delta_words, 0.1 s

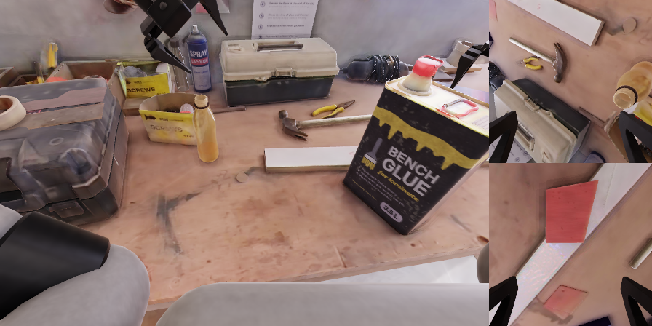R 461 248 426, -13 99 4, -66 -11 74, 89. L -72 164 444, 59 79 15, -73 60 -33, 89. Base. Camera 439, 0 71 70, 100 0 0

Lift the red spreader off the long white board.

R right 2 down 20 away 2 ccw 1 tipright 1 L right 3 up 11 near 1 tipnear 5 ccw 2 tipright 6 open 1 B500500500
